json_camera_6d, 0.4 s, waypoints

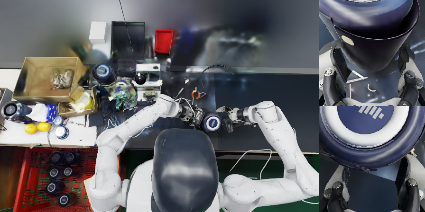R 326 59 1123, -71 11 69, -31 -94 -17, 74. L 218 69 1126, 83 28 49, -37 92 9, 76. Camera 1219, -1 -30 -95
{"right": {"position": [0.326, 0.059, 1.123], "rotation": [-0.629, 0.333, -0.703, -0.310, -0.936, -0.166], "gripper": 0.074}, "left": {"position": [0.218, 0.069, 1.126], "rotation": [0.426, 0.255, -0.868, -0.371, 0.924, 0.090], "gripper": 0.076}}

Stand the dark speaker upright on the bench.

{"right": {"position": [0.316, 0.060, 1.128], "rotation": [-0.590, 0.133, -0.797, -0.369, -0.922, 0.119], "gripper": 0.069}, "left": {"position": [0.220, 0.074, 1.132], "rotation": [0.416, -0.006, -0.909, -0.322, 0.934, -0.154], "gripper": 0.069}}
